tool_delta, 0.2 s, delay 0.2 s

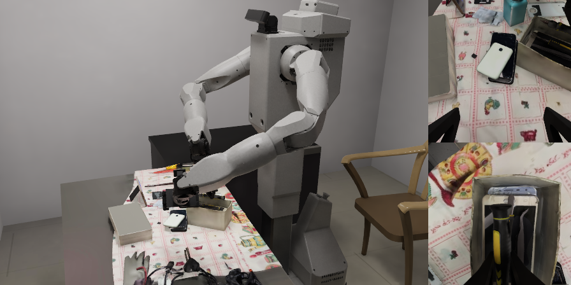R -9 793 1544, 24 97 -7, -31 1 -95, 16. L -124 736 1369, -11 67 74, 99 0 15, 81. Camera 913, 0 34 94, 100 0 0

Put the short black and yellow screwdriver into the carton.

R500496523501502501484 L498502502500500500501
